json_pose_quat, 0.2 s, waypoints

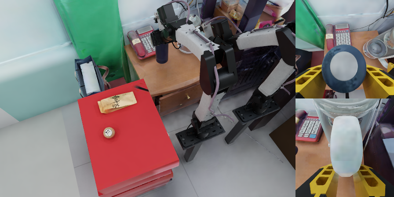R 411 -67 112, 77 9 -63, 12 -99 1, 25. L 432 149 208, 64 -7 -76, -8 -100 2, 63. Camera -241 468 916, 48 -16 -86, -38 -92 -4
{"right": {"position": [0.411, -0.067, 0.112], "rotation": [0.022, -0.901, -0.059, -0.429], "gripper": 0.025}, "left": {"position": [0.432, 0.149, 0.208], "rotation": [0.023, 0.938, -0.034, 0.343], "gripper": 0.063}}

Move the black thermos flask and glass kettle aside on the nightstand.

{"right": {"position": [0.438, -0.078, 0.109], "rotation": [0.005, -0.902, -0.033, -0.430], "gripper": 0.019}, "left": {"rotation": [0.021, 0.939, -0.033, 0.343], "gripper": 0.057}}
